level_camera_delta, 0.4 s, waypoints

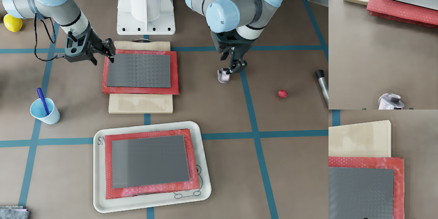R -190 714 516, 27 96 0, -96 27 0, 65. L 259 692 497, -7 100 -1, -21 0 98, 61. Camera 799, 4 91 41, 100 -5 0

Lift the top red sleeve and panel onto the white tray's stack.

R500500500500500500499 L433523500509440529499
